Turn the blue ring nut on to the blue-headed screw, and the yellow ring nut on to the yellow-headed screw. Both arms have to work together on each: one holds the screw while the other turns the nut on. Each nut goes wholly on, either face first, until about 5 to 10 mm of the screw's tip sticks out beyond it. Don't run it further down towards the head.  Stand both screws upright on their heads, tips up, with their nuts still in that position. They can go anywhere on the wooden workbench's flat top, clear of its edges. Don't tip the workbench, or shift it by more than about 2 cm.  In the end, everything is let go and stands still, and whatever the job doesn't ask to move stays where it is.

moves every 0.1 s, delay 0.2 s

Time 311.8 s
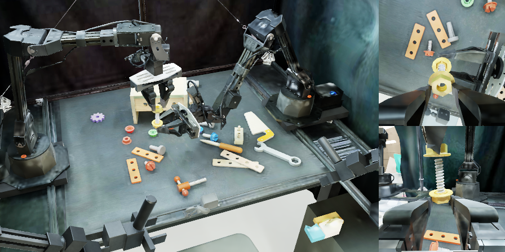C537 R471665470413484453548499412025 L476650469495600503422498437024

L498504500
L498504500
L498506501499499502500
L498505501
L498505501
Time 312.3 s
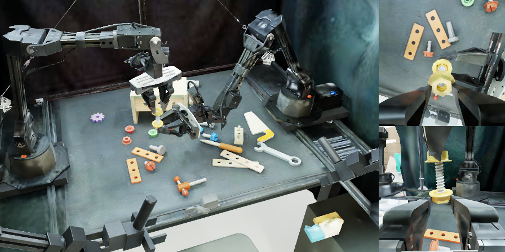C537 R471666470413485453548499412025 L476652470496600503422498437024

L499504501
L499504501
L499505501
L499505500
L499504500
L499504501
L499505500
L499505501
L499504501
L499504501
L499504500
L499504501
R500499499500500500490 L499504501500497501490
L499505500500495500490
L499503498501477499490
L500502498502461499490
R500498500 L500501498503448499490
R500497500 L499501499503443499490
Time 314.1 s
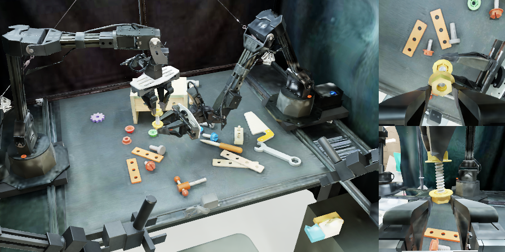C537 R471667470413485453547499412024 L476652470496600502437499423024

R500498500 L499502499501472500490
R500498500 L500502499500503500490
R500498499 L500502499498536501490
L500503499497556502490
L499503499497565502490
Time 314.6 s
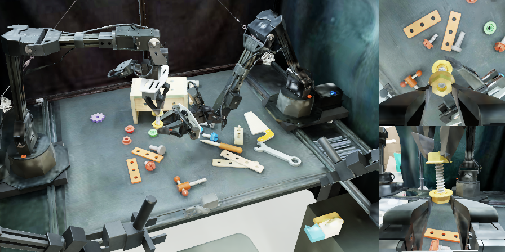C537 R471666470413485453548499412024 L476653470496600503473502404024

L499502499497566502490
R500498500 L499501499496566502490
R500498499 L499501500496567502490
R500496499 L499501500496567502490
R500497499 L499500498497567502490
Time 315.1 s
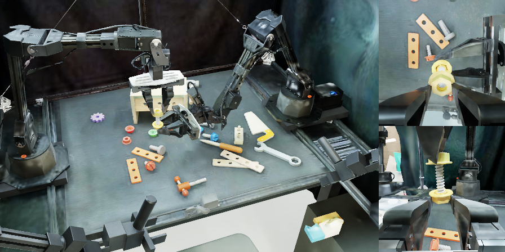C537 R471667470413486453548499412024 L476653469496600502404497474023

R500496499 L500500499497567501490
R500497500 L501500500497568501490
R500497500 L501500500496568501490
R500497500 L502501501496567501490
R501497499 L501500500496567501490
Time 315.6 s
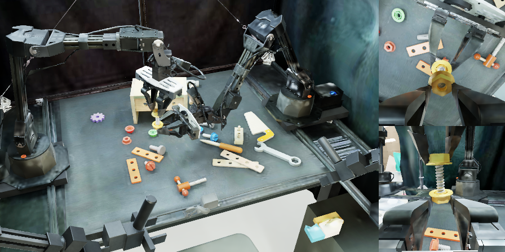C537 R471667470413486453547499412024 L474653469495600502432495573023

R501497499 L500500500496568501490
R500498500 L501499500497568500490
R500497500 L501498500497567500490
R500497499 L502498500497567500490
R500498500 L502498500496567500490
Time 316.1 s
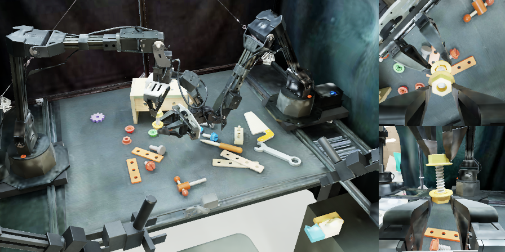C537 R471667470413485453548499412024 L474653470495600502534500594023

R500498499 L502499499496568500490
R500498500 L502499499496567500490
L502498499496567500490
R500498500 L502498500497566500490
R499498501 L501499499497566501490
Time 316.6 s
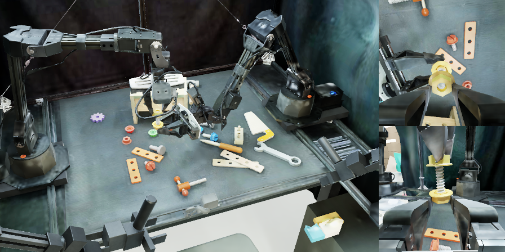C537 R471667470413485453548499412024 L474653471495600502599505513023

R499498501 L501499499496566501490
L500499499496567501490
R500498500 L500498498496567501490
L499499498497554501490
L499498499498541501490
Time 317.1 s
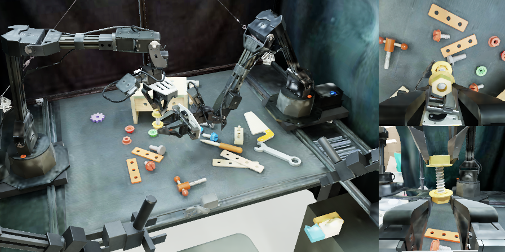C537 R471666470413485453548499412024 L476654471495600503557505418023

L499499499498523500490
L499499500499509500490
hold
L499498500
hold
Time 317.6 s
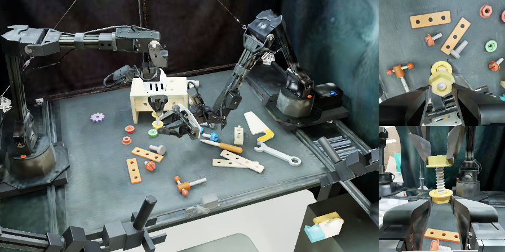C537 R471666470413485453548499412024 L476654471495600503514504401023

hold
L499498500
hold
hold
hold
hold
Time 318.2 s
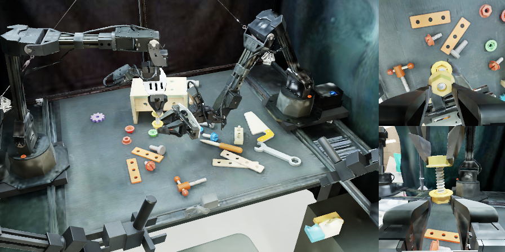C537 R471666470413485453548499412024 L476653471495600503514504401023

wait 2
L499500500500500500536
L499500500500500500536
L499500500500500500525
R500503500 L501499500500500500506
R500503500 L501500500501488500500
L501501499502476499500
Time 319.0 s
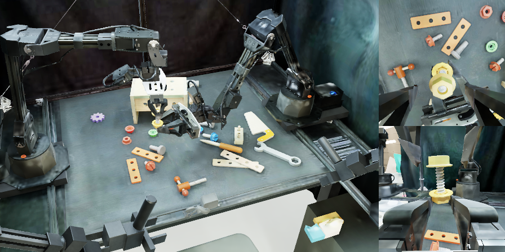C537 R471665470413484453548499412024 L475653471495600502514503401058

R500502500 L501503499503456499500
R500502500 L501504500504442499500
R500502500 L502502499504435498500
L503500500504434497500
R500502500 L503501500503434498500
